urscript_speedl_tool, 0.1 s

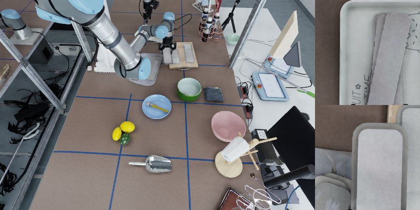R 77 932 1152, 0 100 0, 100 0 8, 75. L -87 882 1563, 0 100 0, -39 0 -92, 68. Camera 1007, 0 83 56, 100 0 0

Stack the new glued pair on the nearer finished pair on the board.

speedl(in_tool([0.002, 0.006, 0.000, 0.00, 0.00, 0.00]), a=5) # right
rq_move(42) # right
speedl(in_tool([0.000, 0.000, 0.000, 0.00, 0.00, 0.00]), a=5) # left
rq_move(56) # left
